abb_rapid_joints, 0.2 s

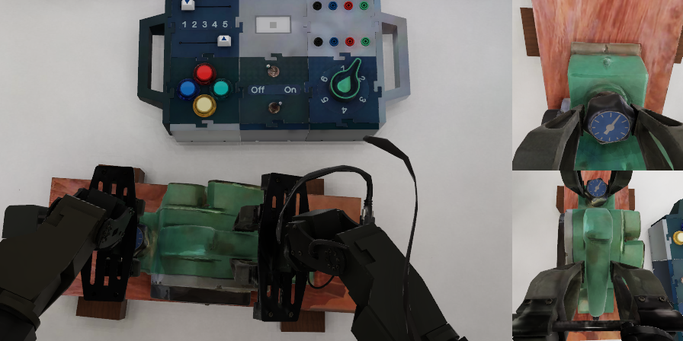R joints 30 6 18 29 50 109, 332 3 203, 7 49 -87, 100 -9 3, 31. L joints -22 10 19 0 60 -110, 343 142 151, -1 0 -100, 100 -9 -1, 40. Camera 295 -14 907, 17 -1 -98, -1 -100 0
T_ROB_R: MoveAbsJ [30.2,5.6,17.5,29.1,50.0,109.1], vmax, fine, tool0;
T_ROB_R: g_MoveTo 31.1;
T_ROB_L: MoveAbsJ [-22.3,9.9,19.2,0.1,60.4,-110.4], vmax, fine, tool0;
T_ROB_L: g_MoveTo 39.8;

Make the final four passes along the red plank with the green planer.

T_ROB_R: MoveAbsJ [35.1,8.2,10.6,28.2,49.4,114.1], vmax, fine, tool0;
T_ROB_R: g_MoveTo 0.0;
T_ROB_L: MoveAbsJ [-16.7,6.7,21.1,0.7,59.8,-106.2], vmax, fine, tool0;
T_ROB_L: g_MoveTo 0.0;
